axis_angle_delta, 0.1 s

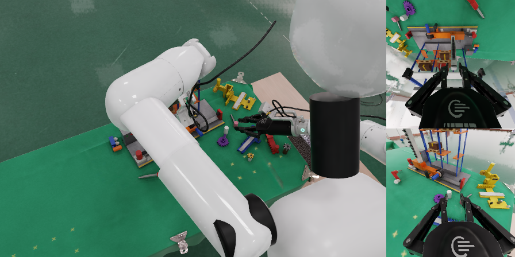R 515 -154 78, 68 55 -48, 64 -77 2, 39. L 570 134 285, 45 6 -89, -13 99 0, 32. Camera -133 351 1196, 52 -24 -82, -42 -91 0

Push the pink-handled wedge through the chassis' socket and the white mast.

right position: 0.1 -1.0 -1.2; rotation: 0.05 0.14 -0.99 3.8; gripper: 3.8
left position: -0.7 0.1 1.5; rotation: 0.17 0.38 0.91 0.2; gripper: 3.3
